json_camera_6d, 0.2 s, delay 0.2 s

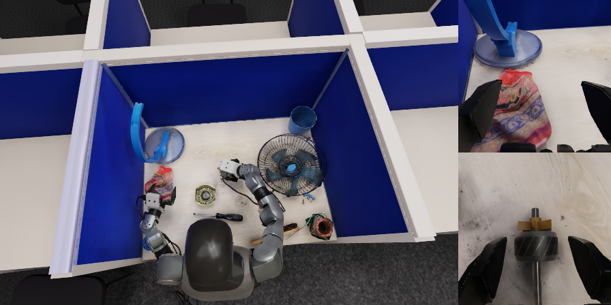R -12 78 1113, -59 1 81, 31 -92 23, 62. L -266 145 1020, 18 -78 60, 98 16 -10, 82. Camera 1101, 0 -35 -94
{"right": {"position": [-0.012, 0.078, 1.113], "rotation": [-0.749, -0.385, -0.539, 0.307, -0.923, 0.232], "gripper": 0.062}, "left": {"position": [-0.266, 0.145, 1.020], "rotation": [0.017, -0.608, -0.794, 0.983, 0.157, -0.099], "gripper": 0.082}}

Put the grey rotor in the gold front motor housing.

{"right": {"position": [-0.014, 0.082, 1.124], "rotation": [-0.755, -0.378, -0.536, 0.299, -0.926, 0.231], "gripper": 0.062}, "left": {"position": [-0.265, 0.145, 1.020], "rotation": [0.017, -0.608, -0.794, 0.983, 0.157, -0.099], "gripper": 0.082}}
